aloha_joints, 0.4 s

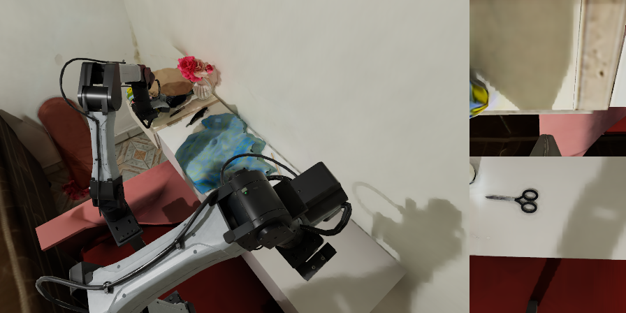R joints -12 77 99 -85 -5 -11, 272 -253 429, 45 -1 -89, 0 -100 1, 98. L joints 49 127 94 -61 -4 49, 255 522 134, -9 0 -100, 0 -100 0, 0. Camera 47 -360 935, 38 51 -77, 80 -60 0
[0.861, 2.209, 1.641, -1.059, -0.067, 0.854, 0.00, -0.210, 1.347, 1.724, -1.484, -0.087, -0.198, 1.00]

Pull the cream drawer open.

[0.829, 2.267, 1.609, -0.997, -0.064, 0.831, 0.00, -0.210, 1.347, 1.724, -1.484, -0.087, -0.198, 1.00]
